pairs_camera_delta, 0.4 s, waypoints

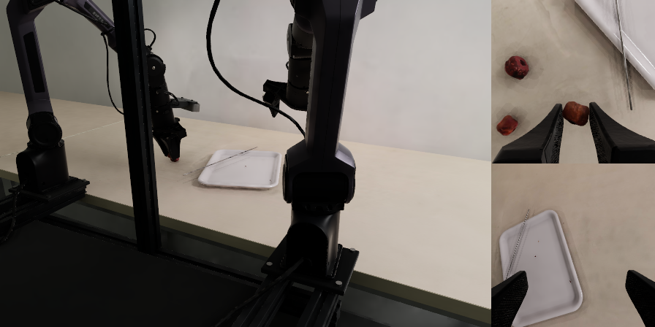R 115 -99 891, 3 52 85, 87 41 -28, 100. L -188 -29 1013, 14 88 46, 65 26 -71, 26. Camera 380, 0 -94 -35

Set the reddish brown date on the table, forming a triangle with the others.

R: position x=-15 y=+2 z=+19 rotation rx=-3.2 ry=-0.1 rz=+0.7 | L: position x=-16 y=+19 z=+8 rotation rx=+0.5 ry=-2.4 rz=-0.9 grip=-2
